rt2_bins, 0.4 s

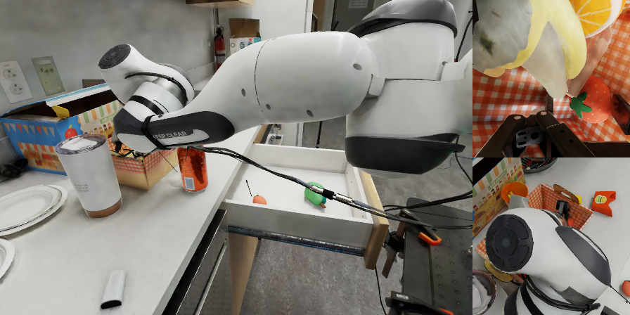R 836 29 230, 23 -54 -81, 46 -68 57, 61. Camera 301 501 547, 49 -73 -47, -84 -54 -3

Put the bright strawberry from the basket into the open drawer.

0 128 128 128 129 128 129 78
